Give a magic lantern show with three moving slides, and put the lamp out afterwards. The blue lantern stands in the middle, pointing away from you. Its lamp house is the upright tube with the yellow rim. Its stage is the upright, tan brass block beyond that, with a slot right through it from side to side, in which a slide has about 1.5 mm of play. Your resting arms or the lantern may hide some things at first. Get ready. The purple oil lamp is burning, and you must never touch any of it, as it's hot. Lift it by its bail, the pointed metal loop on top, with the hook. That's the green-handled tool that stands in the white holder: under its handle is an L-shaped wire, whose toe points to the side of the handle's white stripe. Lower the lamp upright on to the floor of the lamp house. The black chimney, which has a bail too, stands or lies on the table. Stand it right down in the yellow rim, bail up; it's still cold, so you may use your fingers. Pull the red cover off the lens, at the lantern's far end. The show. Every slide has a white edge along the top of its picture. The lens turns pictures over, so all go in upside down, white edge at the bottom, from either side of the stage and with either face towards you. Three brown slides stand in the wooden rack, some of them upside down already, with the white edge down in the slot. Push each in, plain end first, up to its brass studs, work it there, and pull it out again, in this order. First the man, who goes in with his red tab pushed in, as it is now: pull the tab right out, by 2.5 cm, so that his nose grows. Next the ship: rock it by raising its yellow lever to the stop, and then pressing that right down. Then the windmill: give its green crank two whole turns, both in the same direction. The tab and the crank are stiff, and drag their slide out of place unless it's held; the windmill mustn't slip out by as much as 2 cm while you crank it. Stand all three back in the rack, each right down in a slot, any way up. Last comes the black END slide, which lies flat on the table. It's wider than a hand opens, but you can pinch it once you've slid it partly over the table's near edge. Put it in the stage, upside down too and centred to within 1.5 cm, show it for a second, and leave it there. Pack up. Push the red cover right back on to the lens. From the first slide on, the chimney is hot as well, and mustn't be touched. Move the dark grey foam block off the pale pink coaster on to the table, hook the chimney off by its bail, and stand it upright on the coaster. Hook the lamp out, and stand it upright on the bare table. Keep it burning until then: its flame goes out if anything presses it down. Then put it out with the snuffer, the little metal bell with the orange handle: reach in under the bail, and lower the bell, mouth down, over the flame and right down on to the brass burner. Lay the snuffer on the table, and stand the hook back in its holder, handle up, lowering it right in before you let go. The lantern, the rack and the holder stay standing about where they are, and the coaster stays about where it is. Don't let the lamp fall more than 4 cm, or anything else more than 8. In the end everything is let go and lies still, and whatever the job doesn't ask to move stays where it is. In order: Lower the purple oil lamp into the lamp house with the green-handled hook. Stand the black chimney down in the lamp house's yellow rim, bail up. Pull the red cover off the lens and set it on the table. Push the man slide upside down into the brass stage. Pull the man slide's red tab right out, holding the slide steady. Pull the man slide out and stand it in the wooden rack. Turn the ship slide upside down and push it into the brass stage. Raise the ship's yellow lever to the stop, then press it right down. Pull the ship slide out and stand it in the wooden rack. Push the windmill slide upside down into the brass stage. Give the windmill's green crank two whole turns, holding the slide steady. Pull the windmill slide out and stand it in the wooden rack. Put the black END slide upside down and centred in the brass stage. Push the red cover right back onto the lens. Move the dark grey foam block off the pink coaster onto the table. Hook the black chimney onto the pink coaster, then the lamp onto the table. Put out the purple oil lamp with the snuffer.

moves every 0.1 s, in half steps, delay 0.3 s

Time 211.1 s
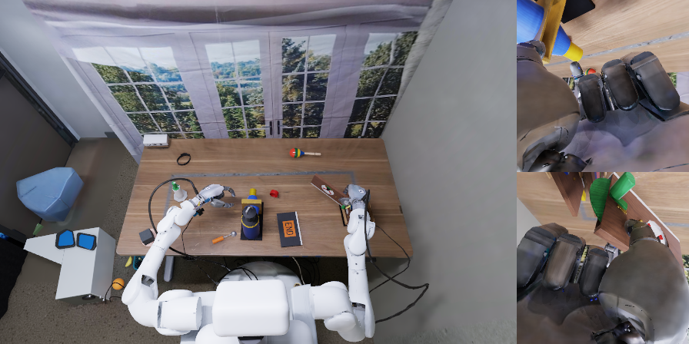C558 R588806409481595525439508421010e583795278 L461820412557582497506500600037e386782299

R398570499492456500494e527486515
R398566499494454502494
R406552497496458502494
R414540497496464502494
R434520505498480500494
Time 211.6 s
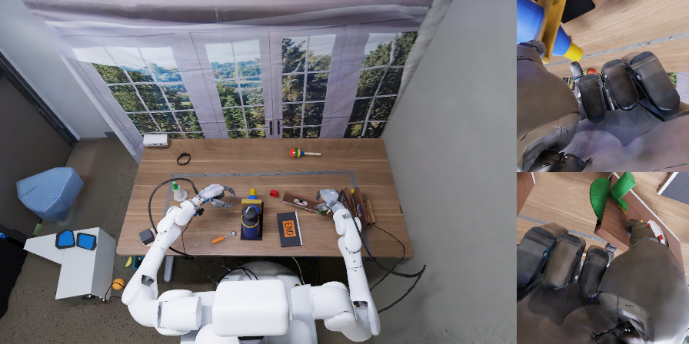C558 R560823408475596509474502403010e586793279 L461820412557582497506500600037e386782299

R450506507502494500494
R472498507
R488496503
R502494506
R502494506
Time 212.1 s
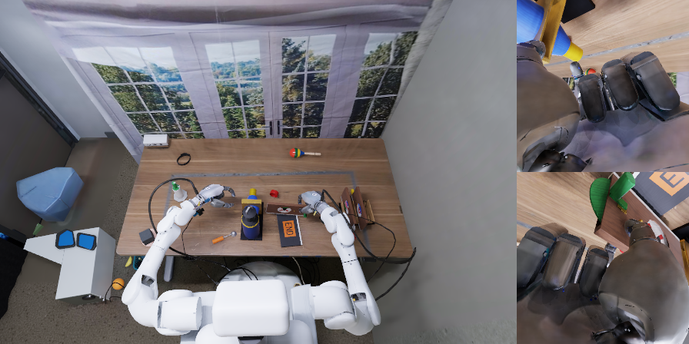C558 R542832407473596501494499400010e587793285 L461820412557582497506500600037e386782299

R502494506
R502494506
R502494504
R502496504
hold
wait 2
